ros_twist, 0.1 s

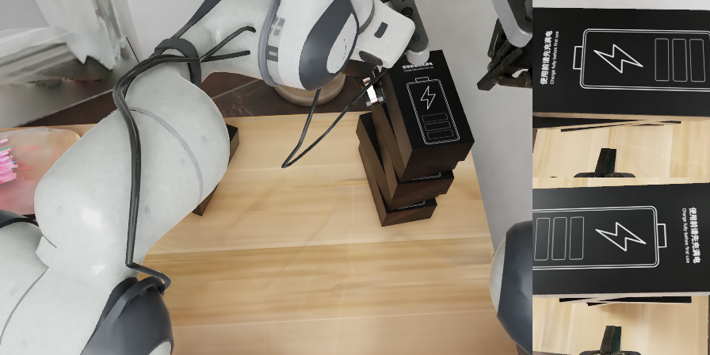R 607 -335 333, -5 34 -94, 99 12 -1, 0. L 591 -160 331, 6 -35 -94, -99 -16 -1, 0. Camera 6 18 1166, 47 -1 -88, -2 -100 0

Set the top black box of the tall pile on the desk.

right_twist: {linear: {x: -0.003, y: -0.001, z: -0.003}, angular: {x: 0.00, y: 0.00, z: 0.00}}
right_gripper: {position: 0.000}
left_twist: {linear: {x: 0.000, y: -0.004, z: 0.001}, angular: {x: 0.00, y: 0.00, z: 0.00}}
left_gripper: {position: 0.000}
